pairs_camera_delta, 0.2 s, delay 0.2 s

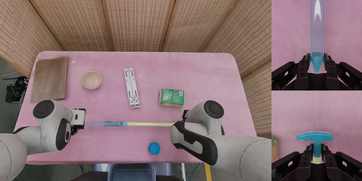R 263 188 807, -2 38 93, -1 93 -38, 17. L -314 183 797, -1 37 93, 2 93 -37, 30. Camera 877, 2 -37 -93

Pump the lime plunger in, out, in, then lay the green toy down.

R: position x=+15 y=-1 z=+1 rotation rx=+0.2 ry=+0.0 rz=-0.1 grip=-17 | L: grip=-30
